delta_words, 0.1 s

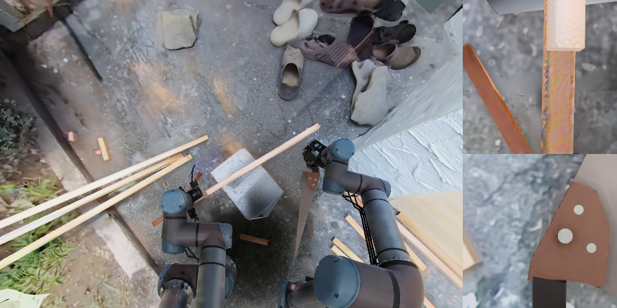R 388 1199 193, 0 100 -2, -99 -1 -13, 47. L -178 1126 21, 0 100 0, 51 0 -86, 22. Camera 1242, 0 98 20, 100 0 0

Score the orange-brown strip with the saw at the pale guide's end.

R right 2 down 19 near 2 open 1 L close 22
